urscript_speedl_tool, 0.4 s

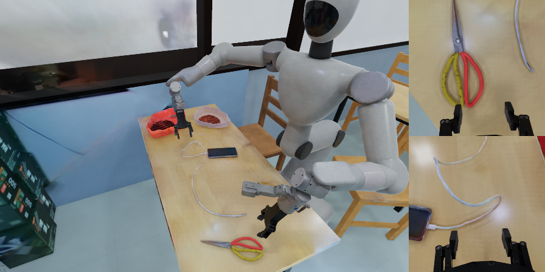R -105 673 933, 22 71 -67, -95 1 -30, 59. L 198 693 426, -37 93 8, 20 0 98, 58. Camera 799, 0 59 81, 100 0 0

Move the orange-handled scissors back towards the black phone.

speedl(in_tool([0.034, -0.017, -0.039, -0.06, 0.00, 0.03]), a=5) # right
rq_move(1) # right
speedl(in_tool([-0.002, 0.000, -0.053, 0.00, 0.08, -0.01]), a=5) # left
rq_move(0) # left
